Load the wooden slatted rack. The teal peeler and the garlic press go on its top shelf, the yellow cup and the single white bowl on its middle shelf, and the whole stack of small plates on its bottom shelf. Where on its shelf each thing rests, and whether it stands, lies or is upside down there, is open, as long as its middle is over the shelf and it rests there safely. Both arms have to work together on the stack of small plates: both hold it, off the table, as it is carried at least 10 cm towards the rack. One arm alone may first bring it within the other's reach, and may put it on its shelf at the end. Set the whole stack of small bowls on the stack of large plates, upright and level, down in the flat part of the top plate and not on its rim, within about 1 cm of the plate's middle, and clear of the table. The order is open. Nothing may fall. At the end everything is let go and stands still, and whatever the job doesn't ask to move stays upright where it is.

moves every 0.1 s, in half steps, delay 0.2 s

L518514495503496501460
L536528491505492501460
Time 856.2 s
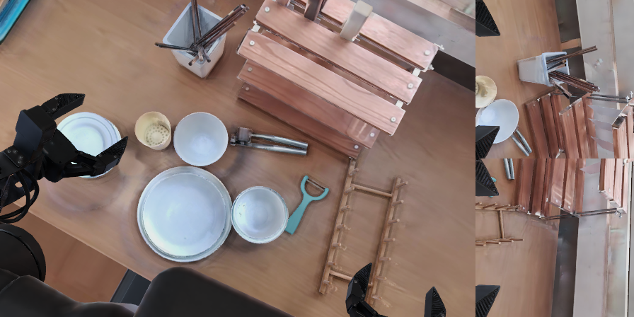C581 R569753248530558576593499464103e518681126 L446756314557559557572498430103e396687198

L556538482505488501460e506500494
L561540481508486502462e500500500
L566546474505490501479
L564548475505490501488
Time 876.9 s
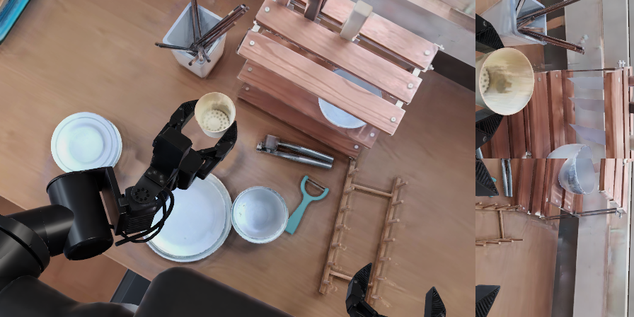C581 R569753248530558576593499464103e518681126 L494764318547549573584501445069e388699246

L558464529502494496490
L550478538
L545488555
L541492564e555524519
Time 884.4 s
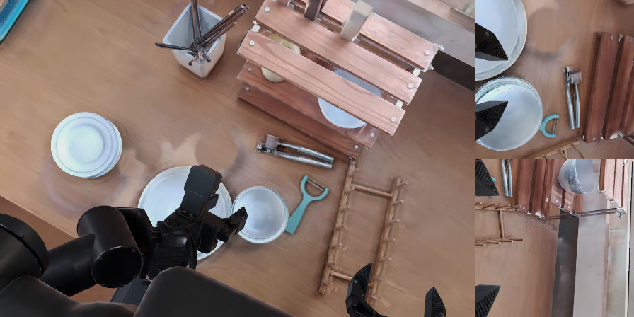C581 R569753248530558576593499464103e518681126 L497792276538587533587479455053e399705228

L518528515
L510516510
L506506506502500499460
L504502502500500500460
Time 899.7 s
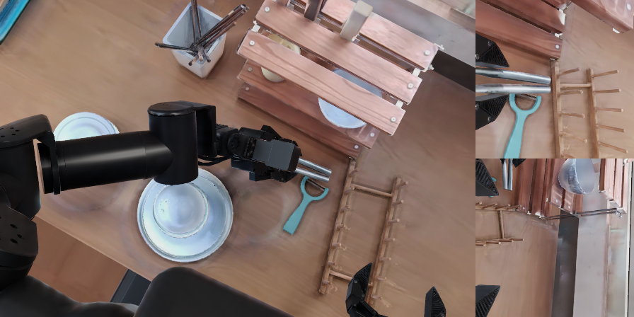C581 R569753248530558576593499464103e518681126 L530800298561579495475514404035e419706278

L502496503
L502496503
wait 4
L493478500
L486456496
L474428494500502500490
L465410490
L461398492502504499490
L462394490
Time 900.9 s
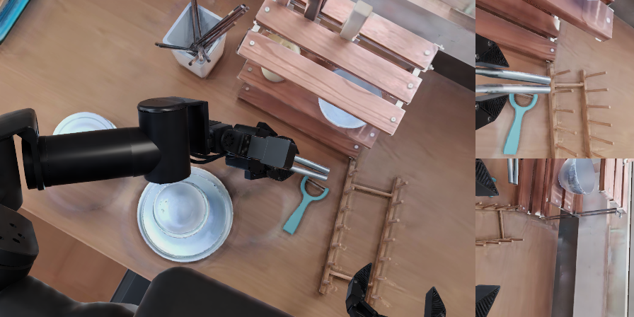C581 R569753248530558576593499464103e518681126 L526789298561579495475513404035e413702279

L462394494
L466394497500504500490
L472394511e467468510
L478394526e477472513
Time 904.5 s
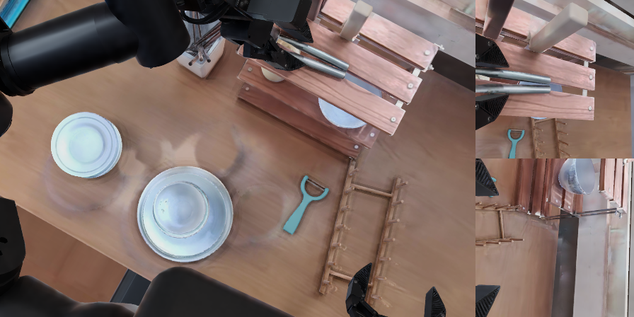C581 R569753248530558576593498464101e518681126 L527730334561579490468513406035e414683302

R446544526498506504465e532526512 L487484501500500500508
R441546529496502505480 L481478504
R441546529496502505489 L470472501500498500500
R447546528497506502500e510534526 L460466498497494499500
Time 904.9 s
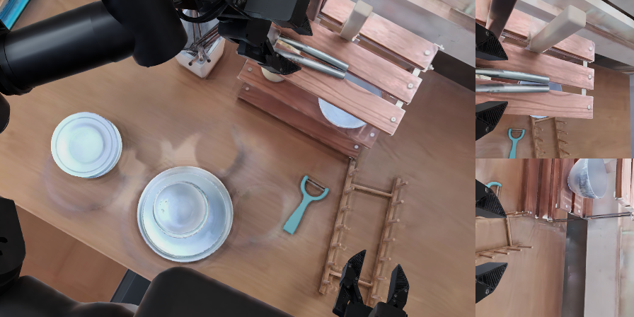C581 R560761251532561573592499460054e520685128 L526729334561579490467514406053e412682301

R444548527498506504500e520536528 L454466496497492499500
R462530522 L469482499
R467534519498502504500 L468492488495492499510
R467546519497506502500e512532530 L459496477489484497510
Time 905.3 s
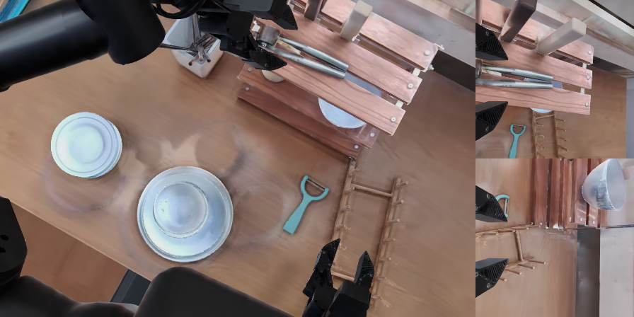C581 R550770256534563570590499457047e521691134 L519722333562578492471513405053e406680300

R456556523497506502500e519538537 L451498475488480495508
R471534519 L466502480492488498500
R471536519498502504500 L465506479490488499500
R469550518498504504500e507530537 L459504473487482498500
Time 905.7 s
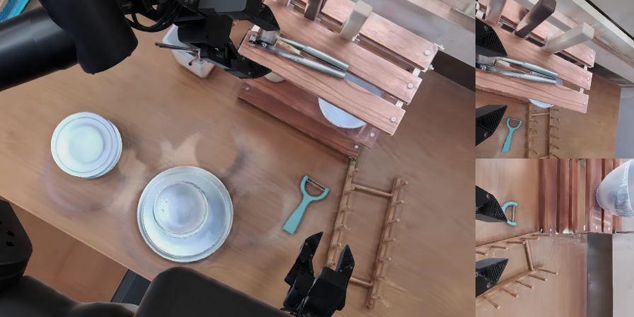C581 R543779259535565567589499454047e523697139 L512720330565576493481508402062e399680296

R459560521497504502500e514534545 L450506469486480496500
R475538517 L465508476492488498500
R471536519498502504500 L464514477490486499500
R469548518498506504500 L458512471486480496500
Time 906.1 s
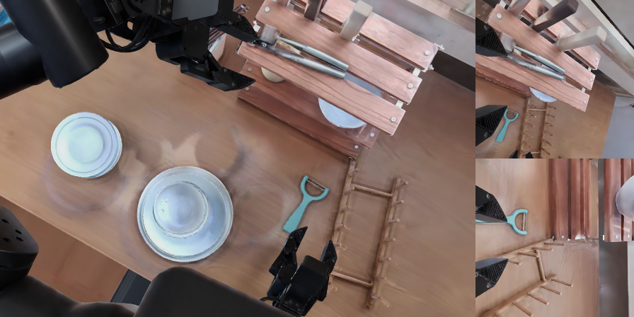C581 R537789261536567564588499452047e524702146 L505720326567574495492501400063e393682289

R459558521497506502500e506532554 L452514468484478496500e473534433
R465552520497506502500e519530554 L447530468481476495500
R472544523498502501500 L444540470480472493500
R481528515 L457536476485480497500
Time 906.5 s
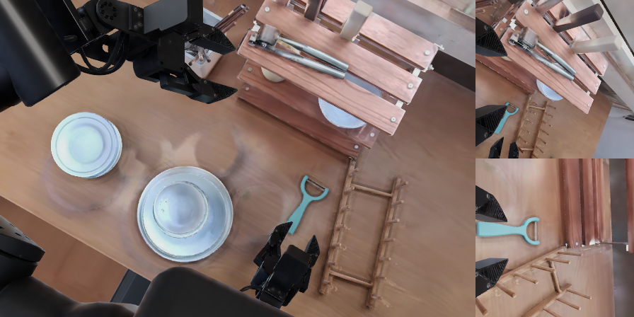C581 R531799264537570561585500448047e522706153 L497721322570571499506493400063e388686279

R491510508 L457540476485480497500
Re538510510 L451542479483474494500
Re547510510 L459540480485478495500
R501498506 L459540480485478495500
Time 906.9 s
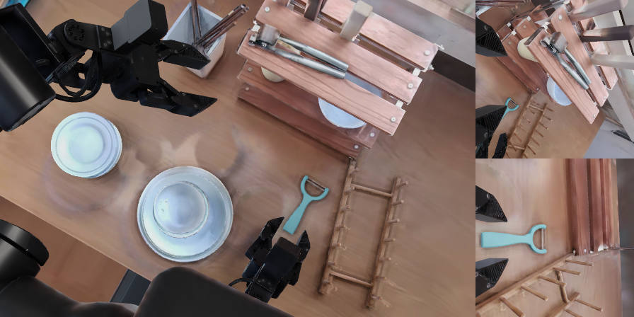C581 R528804266538571560584500446047e523709159 L488728319572569504522482404063e384692264

R498498504 L451544482484474496500
L458538483485480497500
Re530506508 L456538484485480495500
Re535506510 L450542485483474494500
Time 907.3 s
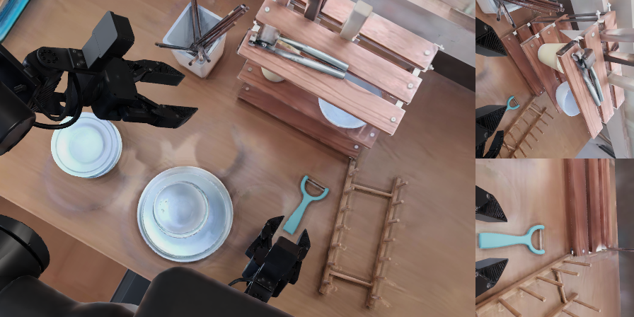C581 R528803267538570561585500447047e528710160 L480735316574567509536472411063e384695248

R503498505 L456542484485478497500
L458538483485478495500
L449542483483474494500
Re527504510 L456540484484478496500
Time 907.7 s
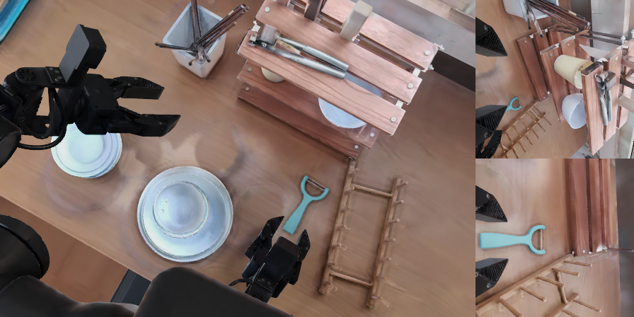C581 R528803266537570561585500447047e532711161 L472742313575565514547462420063e385696236

Re529504511 L459536484486478496500
L452540484484474493500
L457536485485478495500
L456538484485478495500
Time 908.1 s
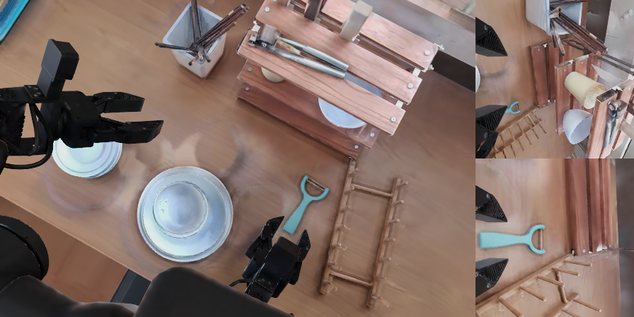C581 R528803267538570561585500447047e534711162 L463749311575564520558453433063e387696225

L450542485484474496500
Re522502510 L456538484486478496500e503488468
Re523504512 L459534484485478495500e498486473
R500498504 L446544482483474494500
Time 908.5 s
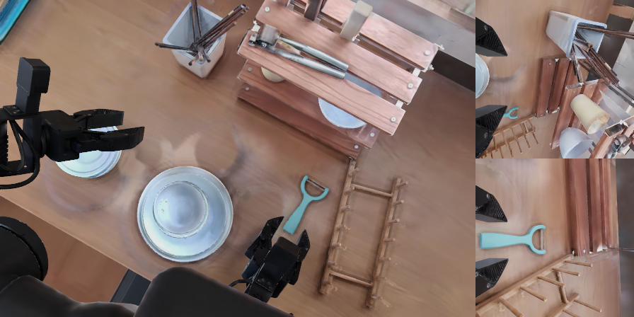C581 R528804266538571560585500447047e535711162 L454757309573563525565445448063e391696216

L455538486486478496500
L457536485486478496500
L450540485483474494500e501490481
L457534485486478496500e490486487
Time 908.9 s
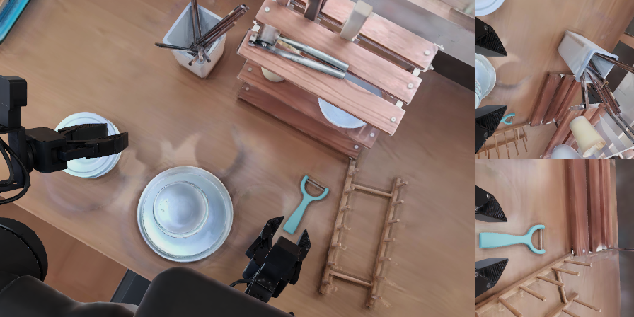C581 R528803267538570560585500447047e537711163 L446764306571563531570438465063e392695211

Re518502508 L453538483487480498500
Re519502510 L447542484484476496500
L455536486485478495500
L460532491487478494500e493492495
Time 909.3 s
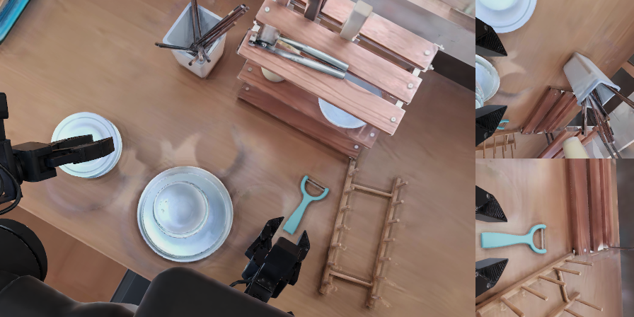C581 R528804266538570560585500447047e538712164 L437771304568564536572433483063e393693209

L452538488484474493500e489488497
L455538482486482499500
L455536486487480498500
L451540487484474493500
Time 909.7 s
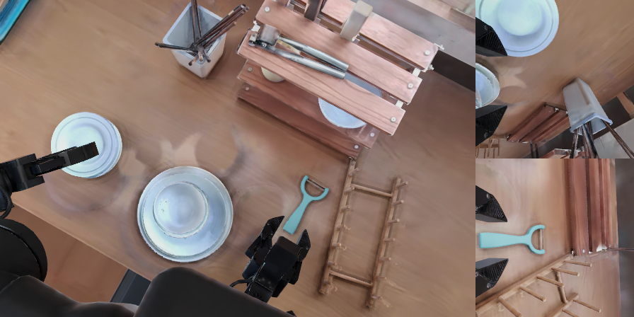C581 R528803267538570560585500447047e539712164 L429778301565565540570429501063e393693208

L458534487487478494500e488492502
Re514502508 L458532492488478495500e482488505
Re514502508 L449542479482476497500
L458536483486480496500
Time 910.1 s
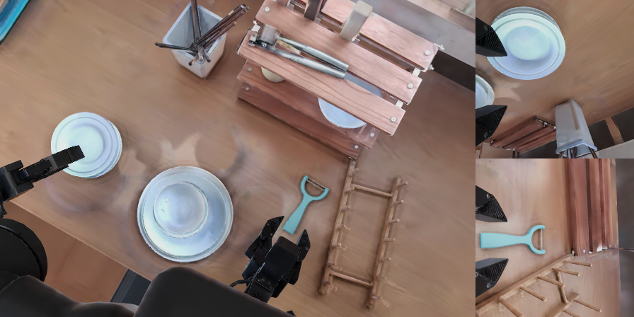C581 R528804266538571560585500447047e540712165 L421785300561566544566427519063e394693208

L466526492491482496500
L468524493491484496500e487494510
L470524492491484496500e481492511
L472522488490490499500
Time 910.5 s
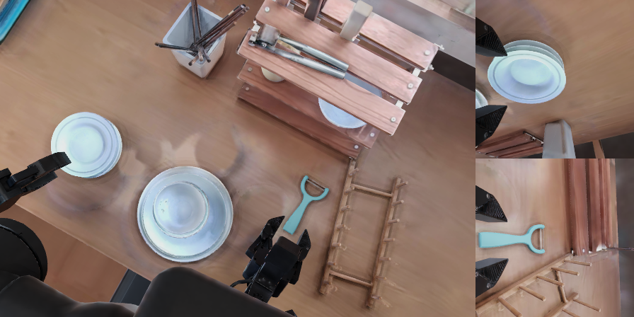C581 R528803267538570560585500447047e541712165 L413792297556568547560427534063e393694209

L481518490493492500500
L485512497495494499500
Re511500507 L486508499496494498500
Re514500508 L486508499497494499500e485490506
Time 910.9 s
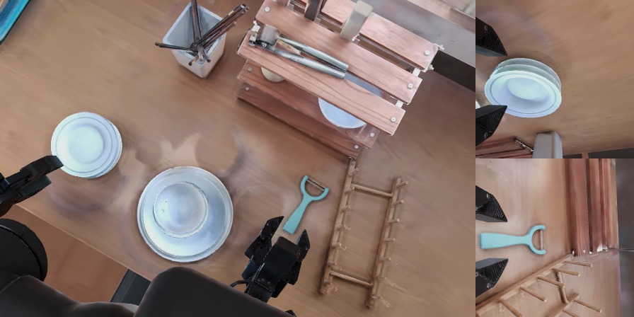C581 R528803266537570560585500447047e541712165 L408796295554570547556429543063e391693211

L488506500497494499500e482488505
L488510491496496500500
L486510492496496500500
L491506496
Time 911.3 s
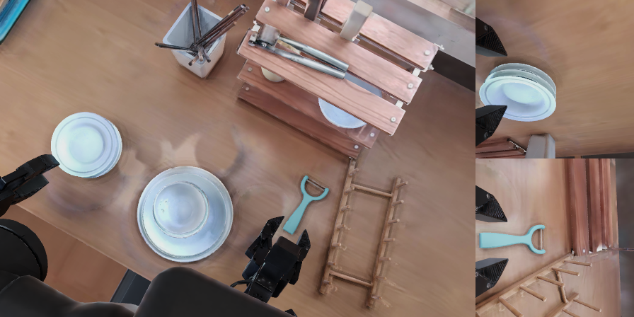C581 R528803266538570560585500447047e543712166 L406797295553570548553429546063e390692212

L496502500
hold
hold
hold
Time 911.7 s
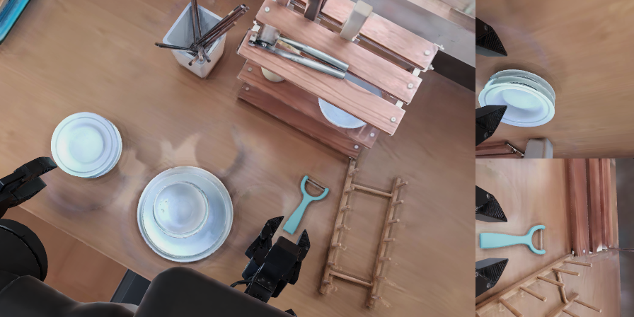C581 R528803266538570560585500447047e543712167 L405799295552571548552430548063e389692212

R507512508
R513524515
R520534530500498500500
R525540539
R525536539
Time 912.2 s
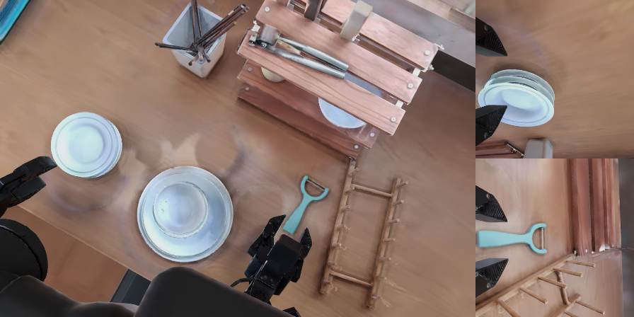C581 R529807268537571560585500448047e542713169 L405798295552571548552430548063e389692212

R520530535
R513520523
R509512516
R502506508500500500460
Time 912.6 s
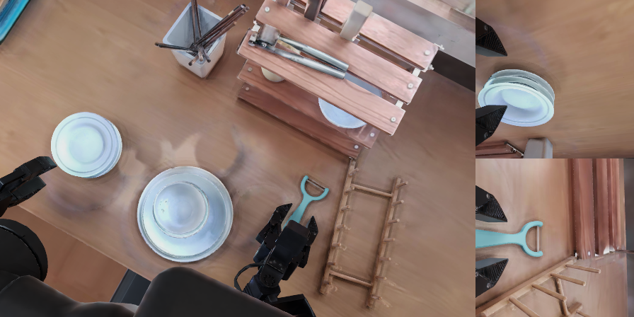C581 R533814274537571560586500448047e540714176 L405798295552571548552430548063e389692212

R500500504500500500460e508500509
R499498503501500502464e508500507
R500500500500500500482
R498500501500500500482
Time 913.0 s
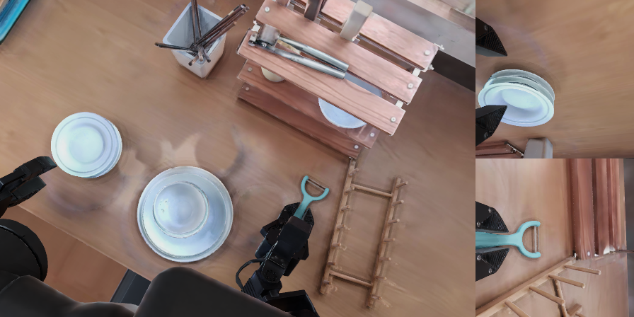C581 R534815276537571560585500448020e540715178 L405798295552571548552430548063e389692212

R498500501500500500482
R498488501
R498476501
R499454498
R497440495
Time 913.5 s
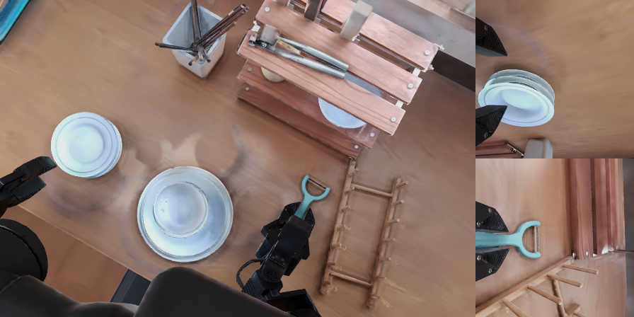C581 R534814276537570560585500448020e542714178 L405798295552571548552430548063e389692212

R495438499
R495446499
R495470499
R496492498
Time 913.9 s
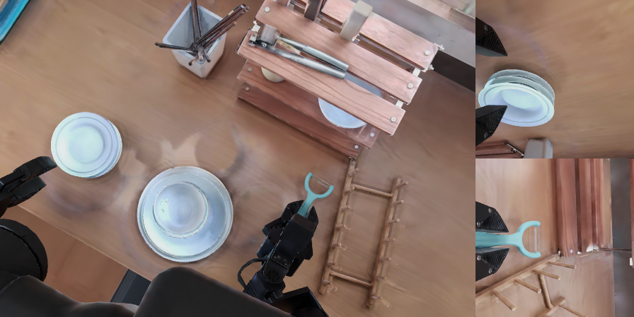C581 R535803276538570560585499448020e547713173 L405798295552571548552430548063e389692212

R498502497
R498502497
R498502497
R498502497
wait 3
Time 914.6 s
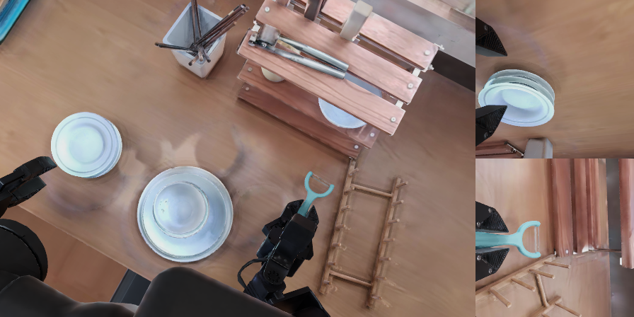C581 R534800276537570561585500448020e549712172 L405798295552571548552430548063e389692212

hold
R501476502500498500490
R502454503
R506422510500494500490
R507402512500492500490
R514384520504492500490
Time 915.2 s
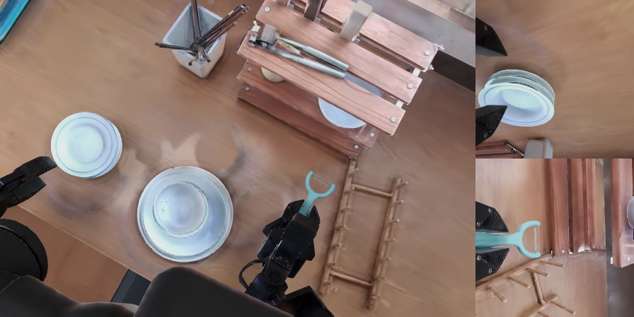C581 R534795275536571560586499449020e552711170 L405798295552571548552430548063e389692212

R512380521504492500490
R514380520504490500490e534484487
R515380522504490500490e528486493
R515382514502494499490
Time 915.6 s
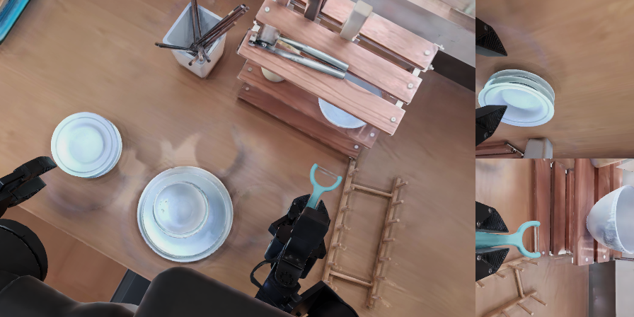C581 R535773277532572562589500455020e562707168 L405798295552571548552430548063e389692212

R514382517502492499490
R515378522504492500490
R517376522505492497490e513500523
R517380525505492497490e502506531
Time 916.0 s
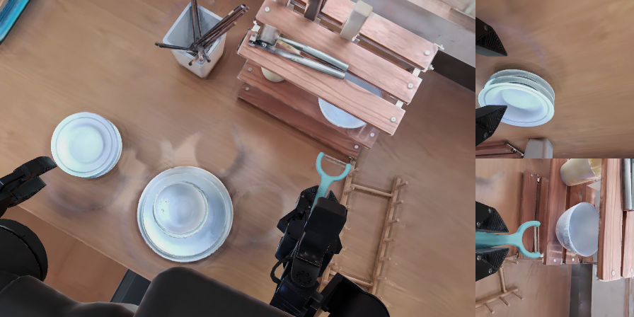C581 R537751279527573563592500461020e567705168 L405798295552571548552430548063e389692212

R518382527506494499490
R530406545506494499490
R539428563506494499490
R548460572505496497490
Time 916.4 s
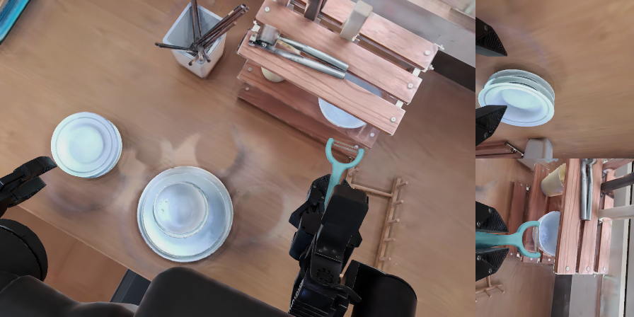C581 R538730282523573565594500467020e570705175 L405798295552571548552430548063e389692212

R547480574505496497490
R542494570502496499490
R542494570502496499490
R541494571502496499490
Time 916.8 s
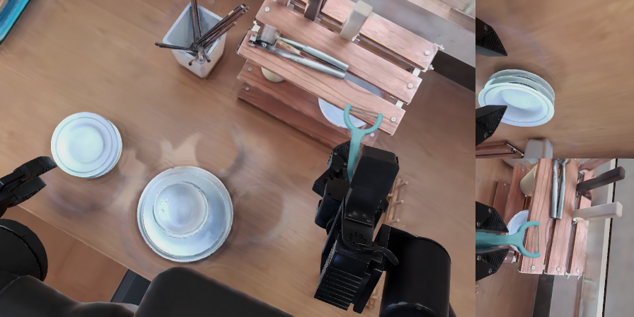C581 R546725294520571567596500471020e575703187 L405798295552571548552430548063e389692212

R542494570502496499490
R529492546
R526498538503498498490
R520508539
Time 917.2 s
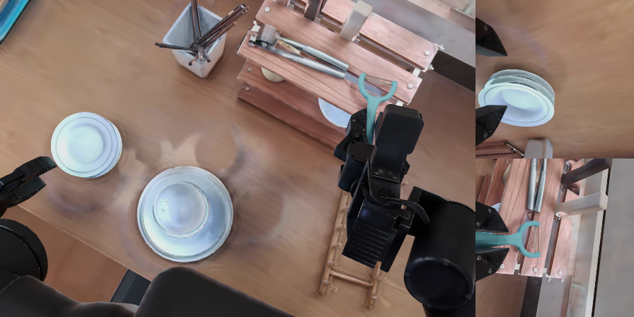C581 R553725307518571568597500474020e579700195 L405798295552571548552430548063e389692212

R525510539
R517508534500498500490
R512504525
R511506519
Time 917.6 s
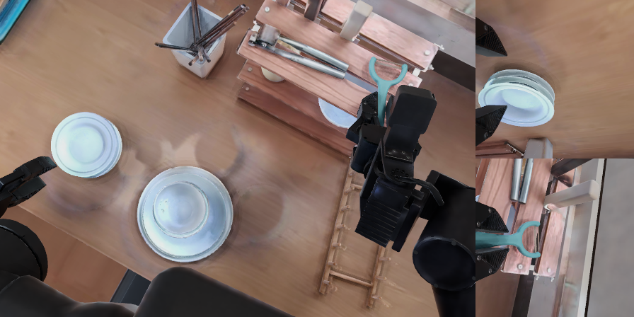C581 R557727314517571569597500476020e580699199 L405798295552571548552430548063e389692212

R506508515
R505508513
R505506513
R505506513
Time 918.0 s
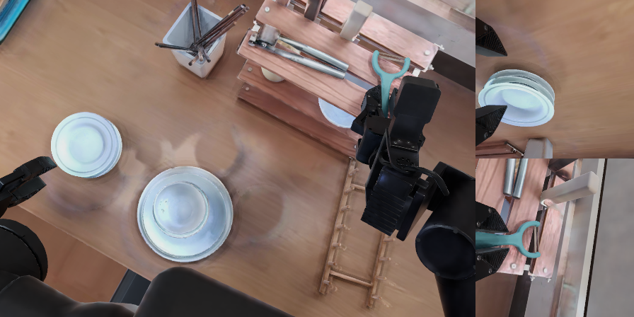C581 R559729316517571568597500476020e580698200 L405798295552571548552430548063e389692212

R504508511
R503504510
R501500506
R500498504
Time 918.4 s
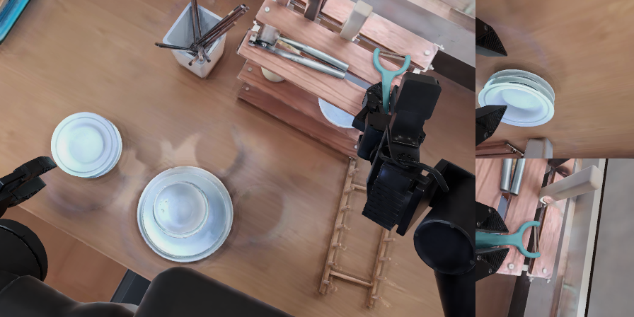C581 R560731318517571568597500476020e580698201 L405798295552571548552430548063e389692212

R499498503
R499498503
R499496503
R499498503
R501498502
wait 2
R501498502500498500524 L509510504
R501498502500498500524 L518520511
R501494495499500498520 L528532521
R499492487499500498508 L534540527
